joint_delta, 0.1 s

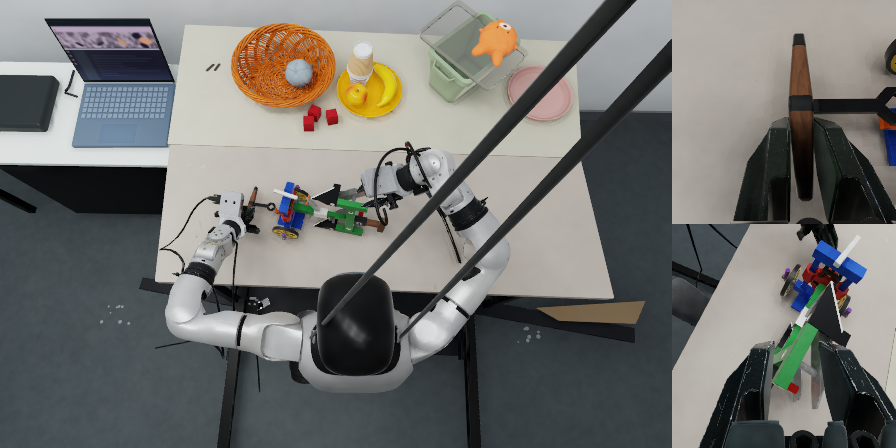R joints -100 -60 57 12 49 24 81, 282 -20 245, -8 69 -72, 94 29 17, 27. L joints -32 90 -43 -3 -93 20 -2, 327 257 41, 72 -23 -65, -19 -97 13, 12. Camera -37 39 1046, 31 0 -95, 1 -100 1

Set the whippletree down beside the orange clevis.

R500500500500500500500501 L500500498496495503506488
